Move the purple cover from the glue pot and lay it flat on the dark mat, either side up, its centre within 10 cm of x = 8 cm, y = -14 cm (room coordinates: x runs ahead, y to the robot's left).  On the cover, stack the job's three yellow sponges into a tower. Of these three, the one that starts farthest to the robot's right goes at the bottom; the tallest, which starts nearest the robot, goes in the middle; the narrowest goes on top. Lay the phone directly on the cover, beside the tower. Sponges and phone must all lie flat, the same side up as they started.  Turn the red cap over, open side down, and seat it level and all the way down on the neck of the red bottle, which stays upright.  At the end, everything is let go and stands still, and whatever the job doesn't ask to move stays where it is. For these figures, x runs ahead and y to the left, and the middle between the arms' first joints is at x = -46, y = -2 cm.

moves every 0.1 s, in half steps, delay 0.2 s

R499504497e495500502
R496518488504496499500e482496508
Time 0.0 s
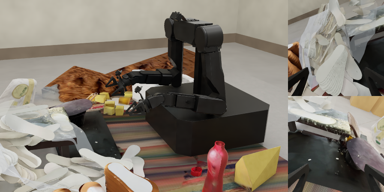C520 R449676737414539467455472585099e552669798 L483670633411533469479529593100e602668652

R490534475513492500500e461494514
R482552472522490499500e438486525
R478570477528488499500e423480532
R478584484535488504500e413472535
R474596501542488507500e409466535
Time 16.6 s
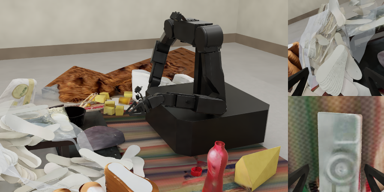C520 R508743814475597494483502599099e530626846 L483670633411533469479529593100e602668652

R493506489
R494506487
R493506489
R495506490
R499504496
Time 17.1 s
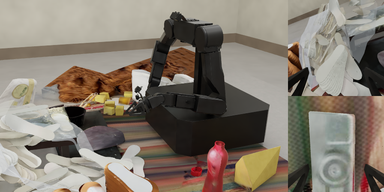C520 R508744815475597495483500599099e530627846 L483670633411533469479529593100e602668652

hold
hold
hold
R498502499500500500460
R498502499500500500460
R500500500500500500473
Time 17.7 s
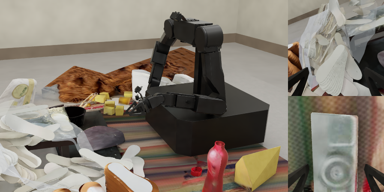C520 R507744814475597495483501598092e529627845 L483670633411533469479529593100e602668652

R500500500502500501483
R500500500500500500483
R500500500500500500483
hold
hold
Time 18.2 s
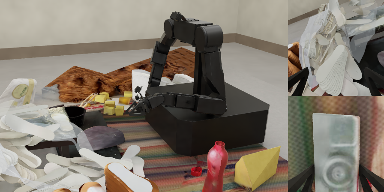C520 R507744814474597495483500598076e529627845 L483670633411533469479529593100e602668652

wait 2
R497482497
R493464495
R480424480
R465390473
R428404451495496502490
R407434427495492502490
R381464405494492506490
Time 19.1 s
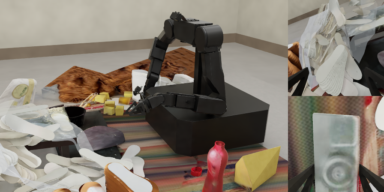C520 R503732812476597498483498599076e526621847 L483670633411533469479529593100e602668652

R381480394492492506490
R392494398495494502490
R396500412497496501490
R396498412499494504490
R398498406501494504490
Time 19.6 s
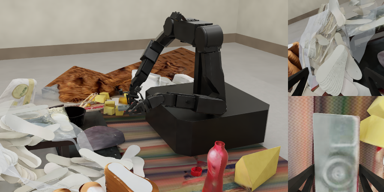C520 R477726791476597494477500597076e516626840 L483670633411533469479529593100e602668652

R413500393499494502490
R422502385497494501490
R427504383497494501490
R430506386499496502490
R435508385499496502490
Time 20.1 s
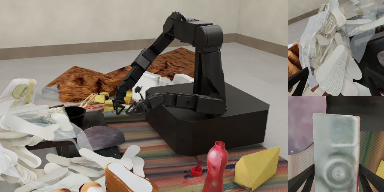C520 R456726765475597492471500596076e503636820 L483670633411533469479529593100e602668652

R437510386499496502490
R444516406
R452520426502500501490
R466518458
R476514479
